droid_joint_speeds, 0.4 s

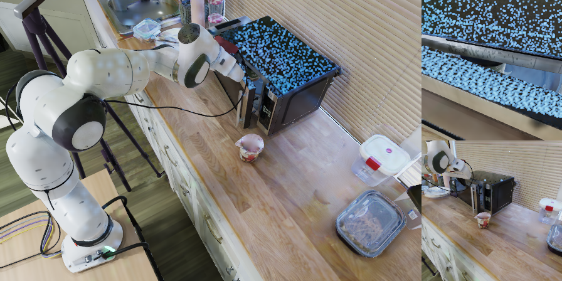R joints 14 5 2 -116 -7 157 53, 685 194 232, 56 14 -82, 25 -97 0, 0. Camera 178 -485 983, 30 49 -82, 85 -53 0

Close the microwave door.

[-0.02, 0.15, -0.02, 0.19, 0.03, -0.04, 0.00, 1.00]
